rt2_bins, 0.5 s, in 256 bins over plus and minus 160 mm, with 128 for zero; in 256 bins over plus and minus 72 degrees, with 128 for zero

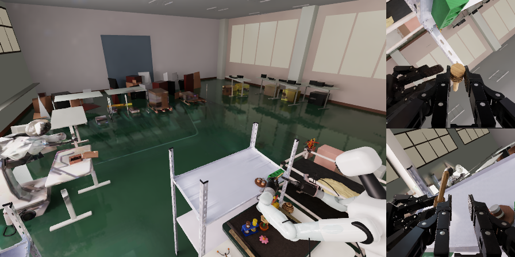R 575 -111 422, 82 53 21, 55 -64 -54, 21. L 593 -44 426, 43 -88 -20, 77 25 58, 17. Camera -117 1122 1421, 79 -45 -42, -49 -87 0

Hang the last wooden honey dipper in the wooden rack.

0 148 144 103 96 130 126 163 115 198 93 182 76 97 255
